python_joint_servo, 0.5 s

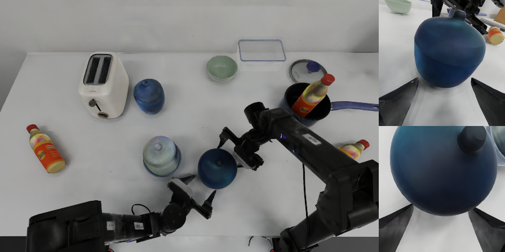R joints 17 101 71 -59 -30 -127, 281 -132 49, -17 49 -86, 63 72 29, 88. L joints -73 99 21 55 -28 -24, 182 -39 39, 66 -65 -37, -61 -76 23, 88. Camera 49 1 758, 44 1 -90, 0 -100 -1
right.servo_j([0.291, 1.759, 1.241, -1.036, -0.517, -2.216])
right.gripper.move(0.088)
left.servo_j([-1.269, 1.727, 0.371, 0.962, -0.485, -0.415])
left.gripper.move(0.088)

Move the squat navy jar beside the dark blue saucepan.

right.servo_j([0.320, 1.753, 1.223, -1.051, -0.573, -2.194])
left.servo_j([-1.258, 1.732, 0.401, 0.986, -0.471, -0.394])
